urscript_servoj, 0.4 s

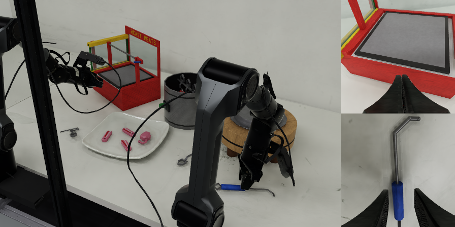R joints -11 97 -51 10 52 47, 264 -314 36, -5 14 -99, -88 -47 -2, 29. L joints 6 103 -45 26 -26 -14, 460 317 103, 87 -7 -49, -12 -99 -7, 0. Camera -546 -541 711, 76 42 -50, 49 -87 0
servoj([-0.1838, 1.6975, -0.8841, 0.1704, 0.9006, 0.8124]) # right
rq_move(180) # right
servoj([0.1051, 1.7919, -0.7892, 0.4515, -0.4545, -0.2389]) # left
rq_move(255) # left

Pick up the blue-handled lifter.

servoj([-0.1649, 1.7444, -0.8438, 0.1842, 0.7987, 0.7936]) # right
rq_move(181) # right
servoj([-0.0509, 1.6746, -0.6865, 0.3823, -0.4580, 0.0848]) # left
